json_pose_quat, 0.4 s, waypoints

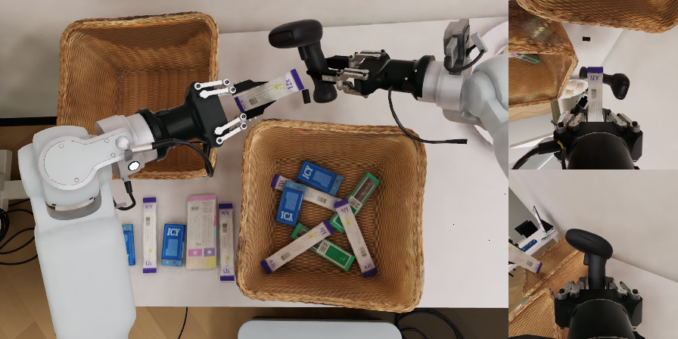R 721 10 180, 29 87 -40, 71 -48 -52, 35. L 638 90 297, 43 -79 -44, 90 33 29, 28. Camera 433 45 905, 15 10 -98, 0 -99 -10
{"right": {"position": [0.721, 0.010, 0.180], "rotation": [0.435, -0.795, -0.265, -0.329], "gripper": 0.035}, "left": {"position": [0.638, 0.090, 0.297], "rotation": [0.494, 0.546, 0.648, -0.195], "gripper": 0.028}}

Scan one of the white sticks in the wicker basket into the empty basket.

{"right": {"rotation": [0.436, -0.794, -0.266, -0.329], "gripper": 0.000}, "left": {"position": [0.719, 0.110, 0.293], "rotation": [0.490, 0.544, 0.652, -0.196], "gripper": 0.022}}
